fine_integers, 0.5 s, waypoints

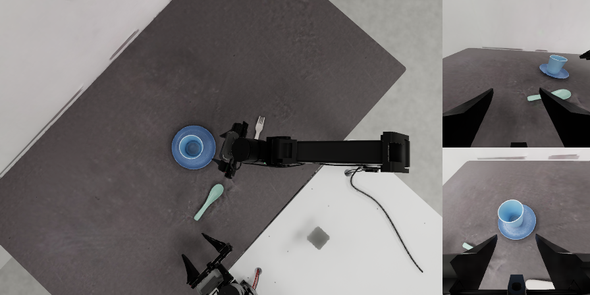R 384 10 119, 57 39 -72, 39 -90 -18, 75. L 231 283 96, 96 -5 -27, -3 -100 6, 88. Camera 340 51 1092, 4 -5 -100, -73 -68 0
38415,970,11892,-26218,-4431,-9736,7495,23127,28309,9603,24511,188,18496,8780

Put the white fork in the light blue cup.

32473,-3903,9832,-29569,8558,-5513,4990,23127,28310,9595,24516,186,18493,8780
